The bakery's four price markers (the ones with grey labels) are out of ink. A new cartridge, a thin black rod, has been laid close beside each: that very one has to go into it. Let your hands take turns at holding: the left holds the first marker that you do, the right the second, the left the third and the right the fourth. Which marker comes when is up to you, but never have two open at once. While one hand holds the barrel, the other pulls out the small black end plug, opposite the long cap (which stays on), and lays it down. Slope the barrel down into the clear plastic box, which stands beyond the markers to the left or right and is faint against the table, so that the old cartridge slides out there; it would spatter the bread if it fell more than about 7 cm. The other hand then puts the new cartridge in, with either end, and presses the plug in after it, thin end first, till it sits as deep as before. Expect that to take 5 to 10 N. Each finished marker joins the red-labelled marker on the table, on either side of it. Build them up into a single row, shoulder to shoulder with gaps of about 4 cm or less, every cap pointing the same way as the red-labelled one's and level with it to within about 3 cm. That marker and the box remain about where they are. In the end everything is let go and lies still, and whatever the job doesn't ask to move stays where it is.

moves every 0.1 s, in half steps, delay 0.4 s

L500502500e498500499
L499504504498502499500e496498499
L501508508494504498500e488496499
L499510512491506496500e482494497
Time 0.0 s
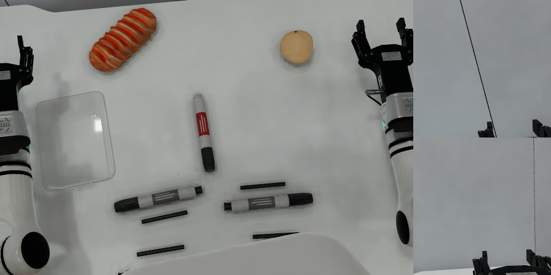C568 R572661368493499600600500507062e574612268 L419654354476502597595522523062e429615237

L501514513489508495500e478492496
L501518513486510495500e475490497
L506518512485512494500e471488496
L509518511482514494500e469486495
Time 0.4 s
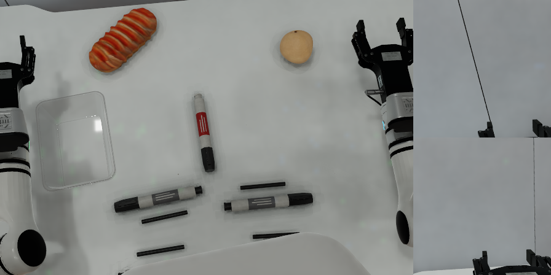C568 R572661368493499600600500507062e574612268 L420655356478505597595522520062e428614237

L514518508482516494500e466482495
L519516504480518493500e463480493
L524516498476522495500e461478492
L530510489477524498500e460476491
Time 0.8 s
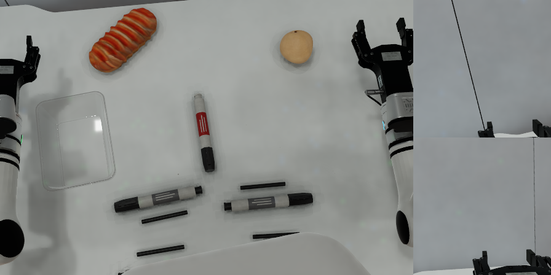C568 R572661368493499600600500507062e574612268 L421659358487517598598520510062e422612236

L533508482477524498500e460472491
L540510472474526498500e463472490
L541506460474528501500e463470490
L539504449474528501500e461464489
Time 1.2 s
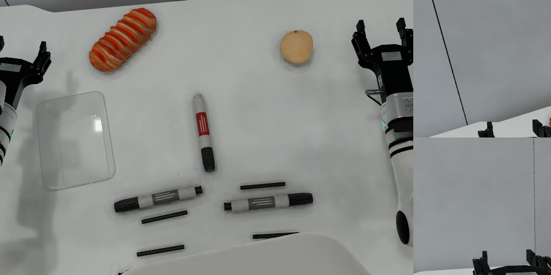C568 R572661368493499600600500507062e574612268 L426663359502532595598517492062e415608235

L539504439473528503500e463464490
L536504430473532510500e465464490
L530504421473532510500e468464489
L525502414473530510500e471464489
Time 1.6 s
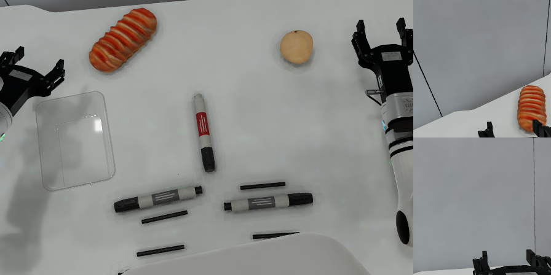C568 R572661368493499600600500507062e574612268 L435665352520549585595513470062e407602233

L519504408472528512500e474464488
L513502406473528513500e475466490
L503500406476526512500e478466489
L498500410476524512500e481468489
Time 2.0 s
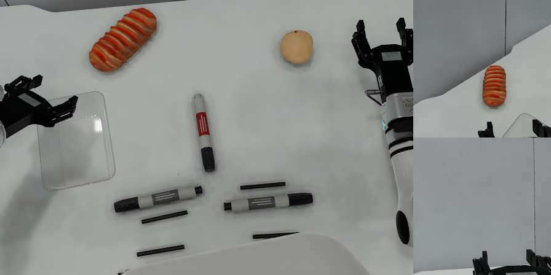C568 R572661368493499600600500507062e574612268 L441666339533564570586510450062e401595231

L495500415479522512500e484472491
L493496424482518512500e487474491
L489496433485514511500e489478492
L489498447489512509500e492484494
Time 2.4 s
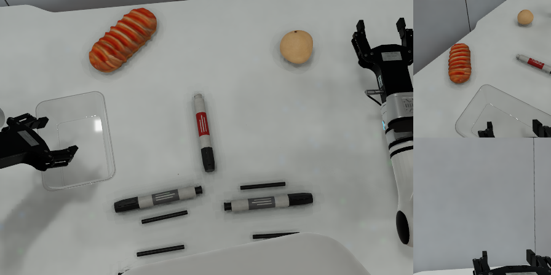C568 R572661368493499600600500507062e574612268 L444666317538580546572505430062e395587229

L489498460491510506500e495488496
L495498476495506504500e496492499
L497498493e499496502
hold
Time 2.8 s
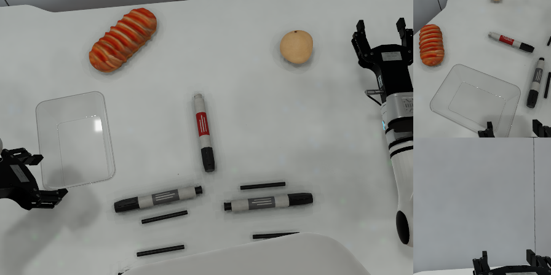C568 R572661368493499600600500507062e574612268 L443666302536588530562501422062e393582228

hold
hold
hold
L530504499500510500470
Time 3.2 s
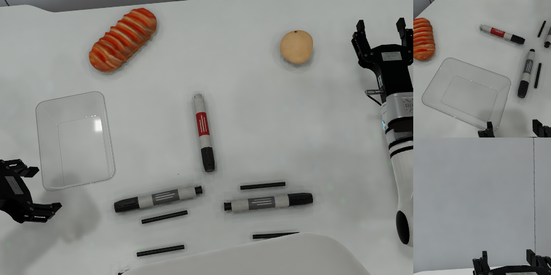C568 R572661368493499600600500507062e574612268 L442666298536590526559500419062e392581227

L560506499500522497470
L549502501501516496482
L543504502502516497500
L559508500502522497500
L564506500501522496500
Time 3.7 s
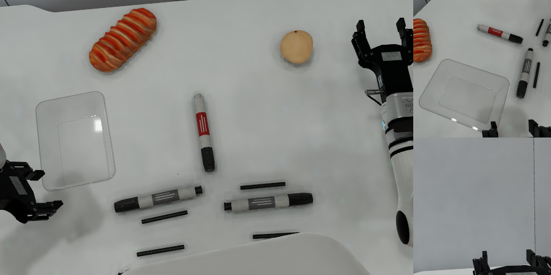C568 R572661368493499600600500507062e574612268 L445666298537590524555500416043e393582229

L555514503501522496500
L552520503500520497500
L549518501500516497500
L536514501501514498500
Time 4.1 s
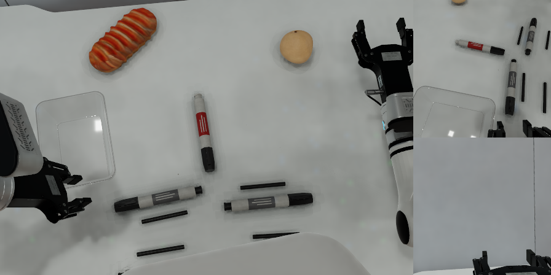C568 R572661368493499600600500507062e574612268 L456667298542588520543500410033e395585235

L520518502501510498500
L515520503501508498500
L513518502
L513514502500504497500
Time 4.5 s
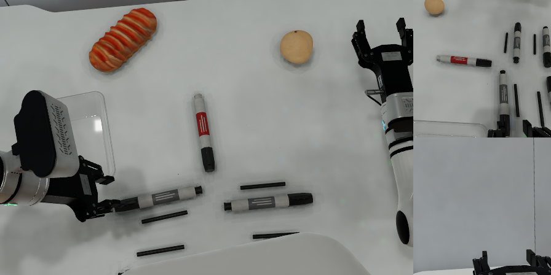C568 R572661368493499600600500507062e574612268 L466671298546588514530500405033e399589242

L509512501501506498500
L509512501
L512512501498504499500
L509512501
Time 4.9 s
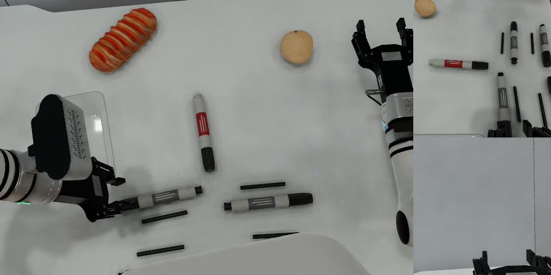C568 R572661368493499600600500507062e574612268 L469674299548587512525500403033e402591244

L507506500
L506502499
hold
hold
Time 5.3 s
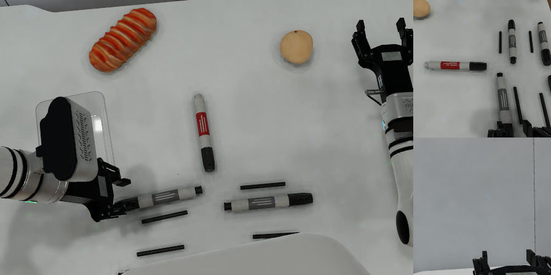C568 R572661368493499600600500507062e574612268 L470677299548587511522500402033e403593245

hold
R489494495487496498463 L516524502
R477490488472494497463 L529548504
R470466493466490495476e492360635 L533554502
R467454494463490493493e484352612 L528550505
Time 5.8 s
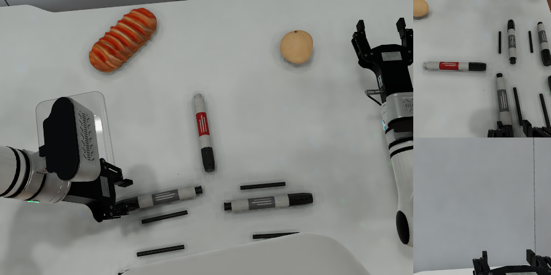C568 R572661368493499600600500507062e574610271 L471677299548587510522499402033e404593246

R467458494462490495500 L519536504
R467462494464490496500 L513526502
R469468492465490494500 L506514502503500500486
R467470491465490494500 L502508501503500500486
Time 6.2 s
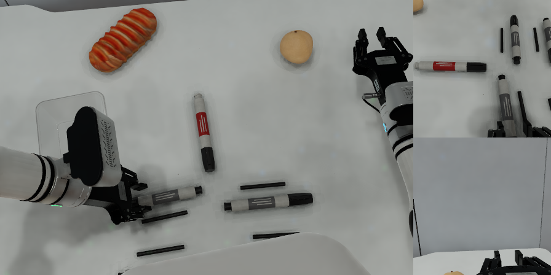C568 R568662364489519597599500512026e573594287 L476686300549587510522499402033e409598247

R465470490464490496500 L500504500500500500473
R465468490464490496500 L501500498500500500480
R467468491465490494500 L501500498500500500483
R468468489465490494500 L501500498500500500483
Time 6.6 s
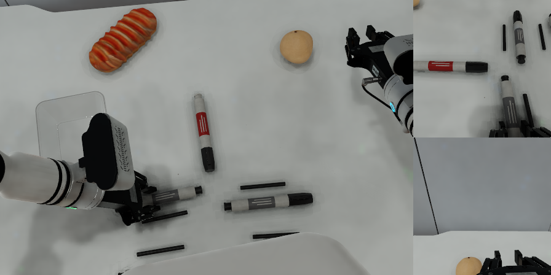C568 R561657361483547587598501518025e568567298 L479691300549587511522500402024e412600248

R470470491468490497500 L487474493500498500483
R474470496474492496500 L477448488500496500490
R487478498479494495500 L477450491
R487482498482494497500 L474472488500494500490
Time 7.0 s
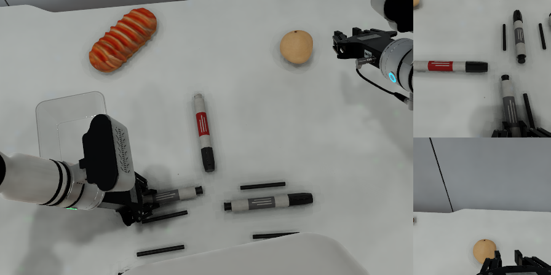C568 R554654357480570568597504524025e565543298 L479691300549587511522501402018e412600247

R494486498482496497500 L469488485498490499490
R504490498485500497500 L467494484500492500490
R511494498488500496500 L477494488500492500490
R504496495490500497500 L483496490500494500490
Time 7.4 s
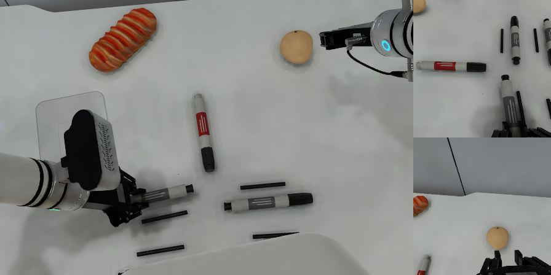C568 R547650354478583551595508529025e570531294 L475683298548587512524500403018e407597245

R508496499492500497500 L485496494501496498490
R501496496490498497500 L491496499
R496496495488500499500
R499496494487500498500
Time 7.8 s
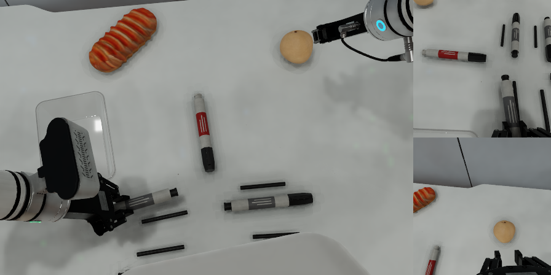C568 R545648353478588542595509531025e579530292 L469682295547587514530500405018e403595239

R496496492485498497500
R500498497491500499500
R502504497
R501504498
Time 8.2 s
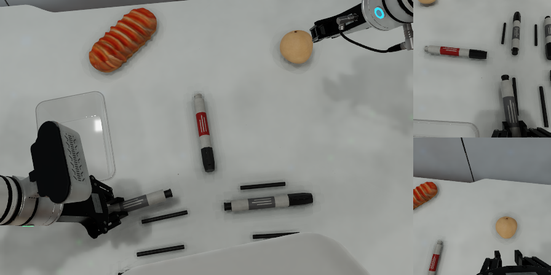C568 R544646352478591535594510532025e582532292 L467682295548587515531500405018e402595237

hold
hold
R493504493498496499500e499504502
R479518475495484496500e497514508
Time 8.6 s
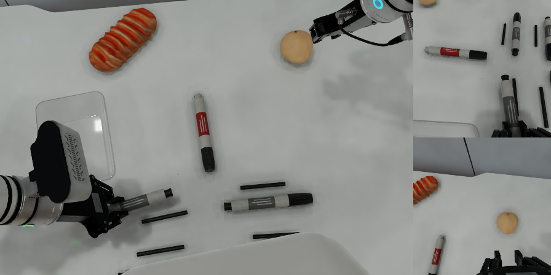C568 R544646351479593530594511532025e583533293 L467682295548587516531500405018e402595237

R462536453493466493500e493528513
R449554431490450490500e487542518
R436564414488438489500e485556521
R430568403488430489500e482570522
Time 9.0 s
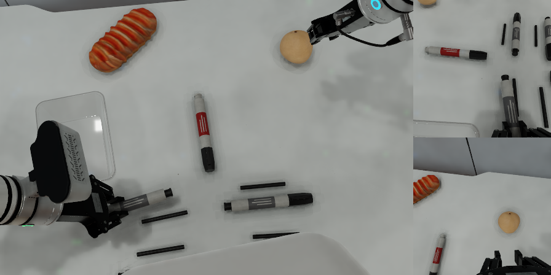C568 R542647350478593529593511535025e582534293 L467682295548586516531500405018e402595237

R429568397490424490500e482580519
R432564396493422493500e481590513
R433556405497424498500e481594506
R438548416500428500500e480598500
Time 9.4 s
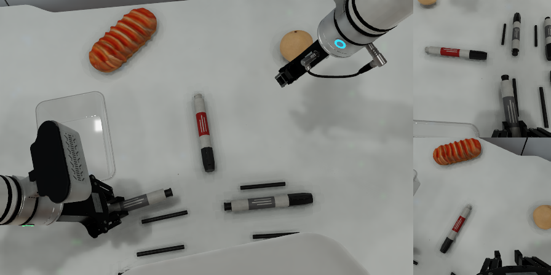C568 R529656336476596514573508568025e580543296 L467681295548586516531500405018e402595237

R440540430503436502500e479600492
R446536441505444504500e477598484
R457532454505454504500e478592476
R465526463505464504500e478584472
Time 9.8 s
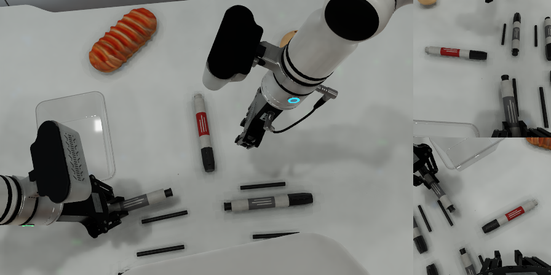C568 R513666318475597498524508597025e576561299 L467681295548586516531500405018e402595237

R477522471503472502500e479574470
R485520477502478501500e482564470
R493518483500484500500e484550474
R496516485499490502500e488536479
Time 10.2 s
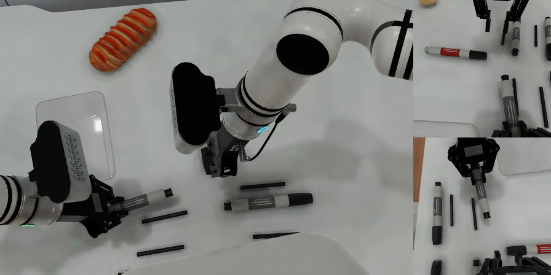C568 R501670309473596494484502599025e572579296 L467681295548586516531500405018e402595237

R500510490e495522486
R502506494e496508495
hold
hold
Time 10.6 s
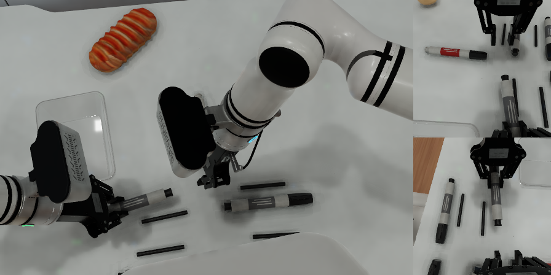C568 R498673306472596492470500595025e569590291 L467681295548586516531500405018e402595237

hold
hold
R482516494501498498500
R465530490
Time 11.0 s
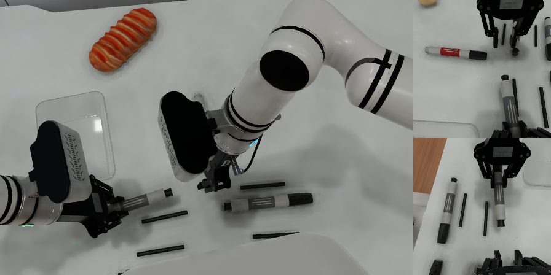C568 R498674305472595491469500595025e568593289 L467681295548586516531500405018e402595237

R454534484500500497500
R454534484501500496500
R459526485
R465520487
R482510494501500498475
R494504498501500498475e494490505
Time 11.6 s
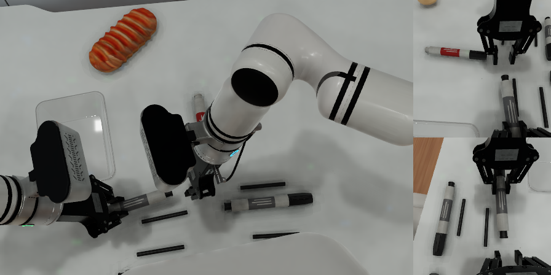C568 R492680303474596491469500595025e562594288 L467681295548586516531500405018e402595237

R499500502500500500487e500490507
R501498506500500500488
R502500504500500500488
R500500503500500500488
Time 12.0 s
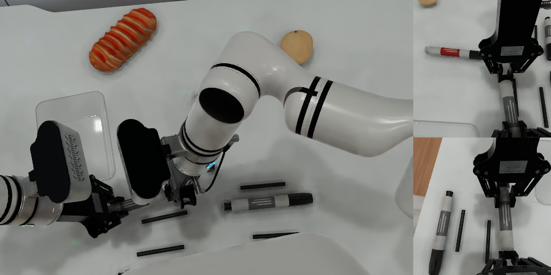C568 R487683301475596491469500595013e555595286 L467682295548587515531500405018e402595237

R517500507
R533500512
R549512513501512498490
R558526512501520498490 L497504498
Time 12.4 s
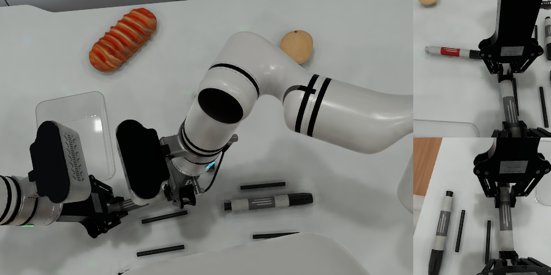C568 R486683301475596491468500595012e555594287 L467682295548586516531500405018e402595237

R551530507500522500490 L484476501499494502490
R545532506500526497490e543512492 L471448506498486503490
R530524502501518498490e528506495 L474452508500490503490
R515518503502506501490 L461468509499484504490
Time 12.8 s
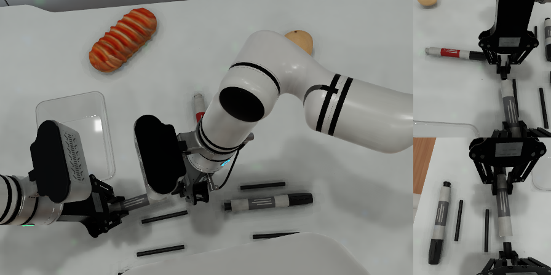C568 R493685303474596493474500596013e561595287 L468681295548586516531500405018e401594237

R506518502 L443474511495472506490
R504516498 L449482513498480506490
R500508497498502499514 L450492511499480504490
R500504497500500500508 L436498513496470505490
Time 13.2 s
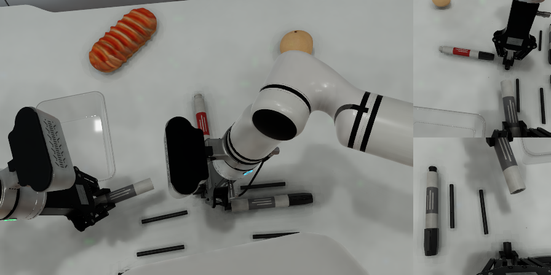C568 R500690304475597497487500599013e568598286 L463674296545587518537500407018e398590236

R498500499500500500505 L450500511496478505490
L452500512496480505490
L438500514496472505490
L447500511498478506490
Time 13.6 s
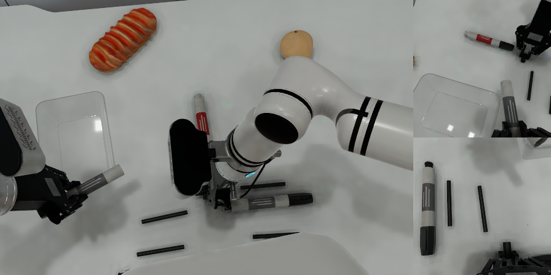C568 R501692304474597497489500599017e569599285 L451671299538590524555499417018e395586232

R500474490500496500500e511480515 L450500511495478506490
R497452483500492500500e515472521 L445500515493474507490
R495456494502494501500 L455500514496482509490
R487480488500494500495 L483498507493494510490
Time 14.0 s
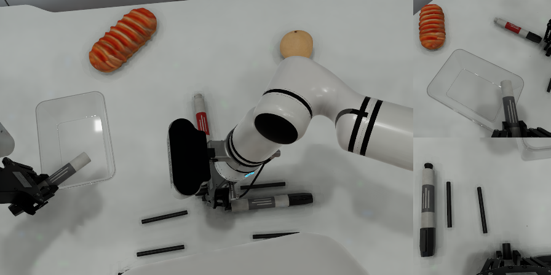C568 R501692304474597498489500599020e569598285 L440671301530591527569499428018e394584230

R478494479500490500495 L499496504487500511490
R472496475499490502500 L500496507487500511490
R479498478500492500500 L499498504490500507490
R483500483500494500500 L499500502491500506490
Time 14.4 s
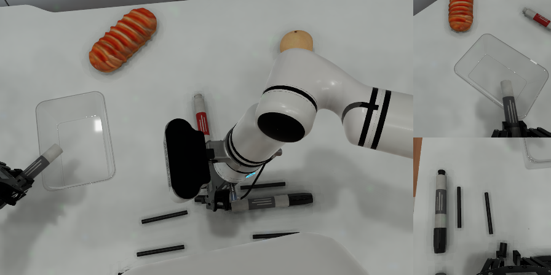C568 R500686301475597496485500599019e570595287 L431671303521594527579500439018e393583232

R488500489 L502500501495500504490
R494498495 L505498504487500511490
L505498504474500518490
L509494511472502522490
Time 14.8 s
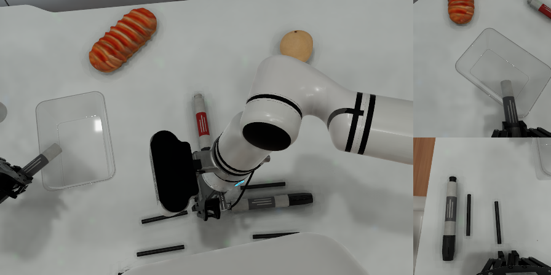C568 R496685297475597495480500598015e567595287 L431670304515597519579500439018e395581241

L509494509471502523490
L507494507475502521490
L507494507478500516490
Re501490506 L502496504489500509490
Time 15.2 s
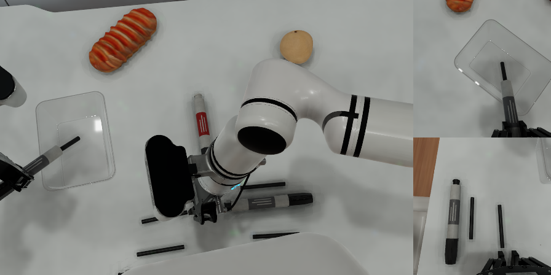C568 R495685296475597494479500598015e566595287 L431670305505600506579500439018e400580253

Re501490506
R498498503
hold
hold
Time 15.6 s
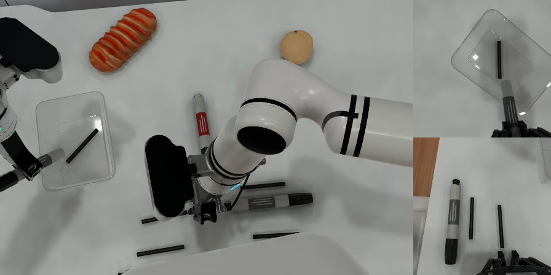C568 R495685296475597494479500598015e566595287 L433669306492599490579500438018e412578269

hold
hold
hold
hold
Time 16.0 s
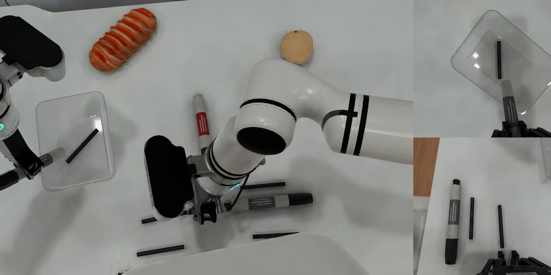C568 R495685296475597495479500598015e566594288 L433669306491599489579500438018e413577270

R497504500
R496510499
R491512496
R491512496
R490512497
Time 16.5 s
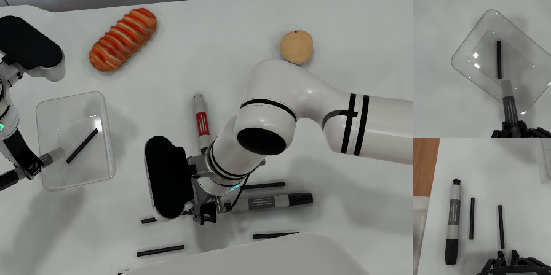C568 R495685296475597494479500598015e566594288 L433669306491599489579500438018e413577270

R490514497
R491512496
R491512496
R490512497e488494503
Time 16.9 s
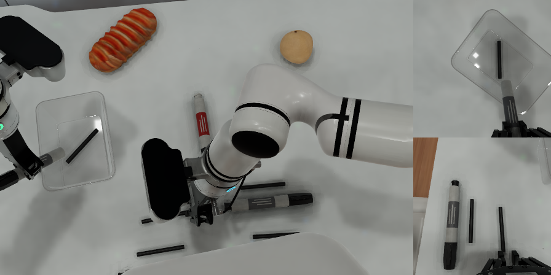C568 R494688296475597494479500598015e564595287 L433669306491599489579500438018e413577270

R490512497e488492503
R488510499
R494508498
R496506495
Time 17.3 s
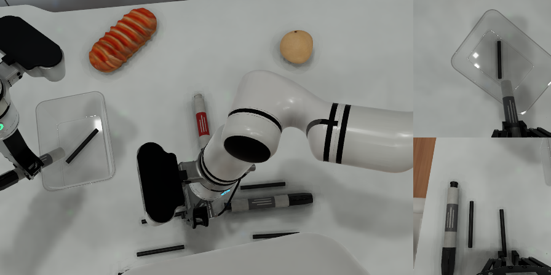C568 R492690296475597494479500598015e562596287 L433669306491599489579500438018e413577270

R497504498
R500504497
R500500500
hold
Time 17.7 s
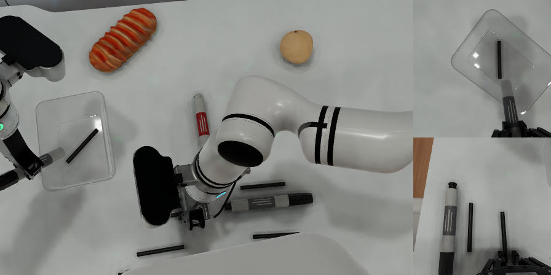C568 R491692296475597495479500598015e560595287 L433669306491599489579500438018e413577270

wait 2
R500504500500500500493 L493488490510500493490
R500506497500500500493 L487478481520498482490
R500504497500500500488 L499484474524506478490
R500502497500500500493 L522492476525514476490
R501502498500500500495 L548506481519524477490
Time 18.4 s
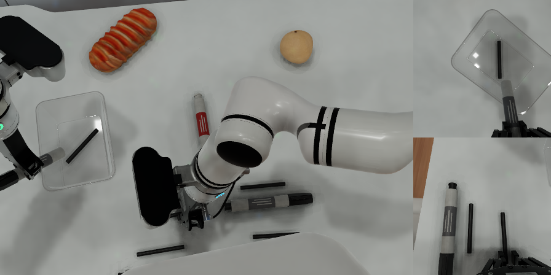C568 R490692296475597495479500598013e560596287 L432668306492599491579500439018e412577268

R501502498500498500495 L562518483515528479490
R501502498500500500495e499488509 L543514492509516487490
R508474506e513474519 L541514490509516487490
R516448512 L559518493513526482490
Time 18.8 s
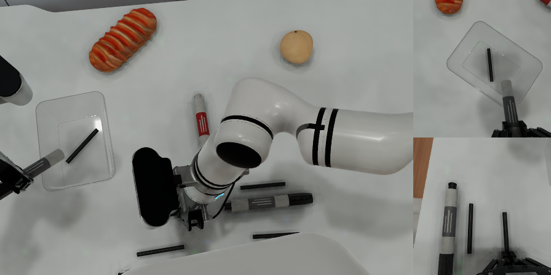C568 R490693295475597495479500598006e560595287 L434666302507600506574499433018e399577253

R511460515 L544514490507516487490
R526476529500492500495 L539512491505514489490
R541474539500488500495 L550516492511522485490
R540476544501496498495 L545516488508516486490
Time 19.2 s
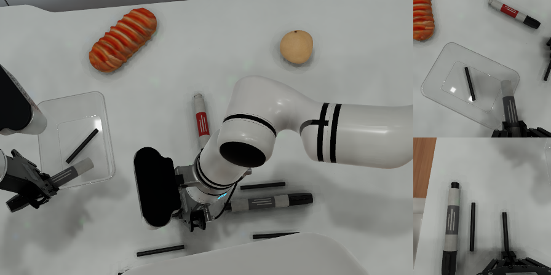C568 R491690295475597494479500598006e561593289 L444669300520597513562497422018e397581246

R533486533501496498495 L543520489508514486490
R526492529500494500495 L546522491509518487490
R525494528500496500495 L541522488507516487490
R517496517 L526514494506510492490
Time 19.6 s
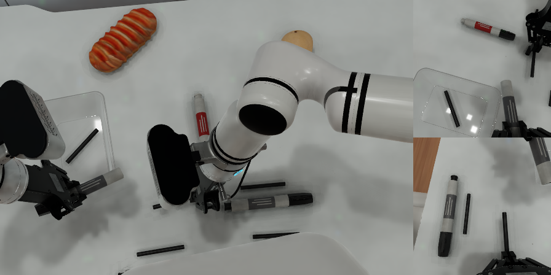C568 R497684301475597493473500596006e566589291 L453672298531594515550497414018e398586242

R508496506 L518516496504506495490
R503498502 L520516497504506495490
L517516497502506494490
L514512498502506494490
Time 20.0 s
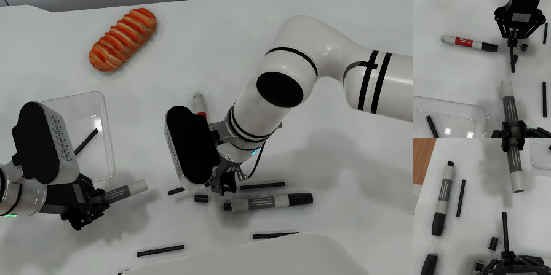C568 R502682306476597492469499595006e569587293 L461676296540590516539498408018e399590239

L511510498
L512510497502504497490
L512510497502506497490
L511510498502502497490
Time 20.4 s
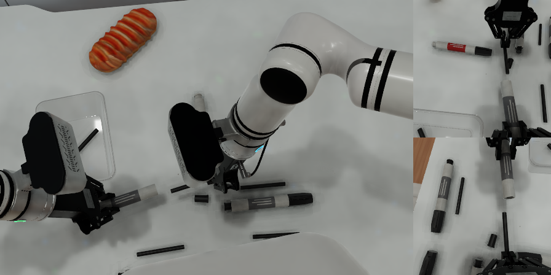C568 R503682307476597492469500595006e569587293 L464679295544589516535499406018e400592238

L507506500
L503502500
hold
hold
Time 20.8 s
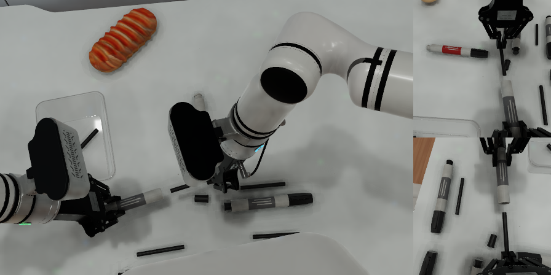C568 R502682307476597492469500595006e569587293 L467681295547587515532500405018e401594238

hold
R488502496499498502495
R479502492
R469500488
R467498488
R458500487
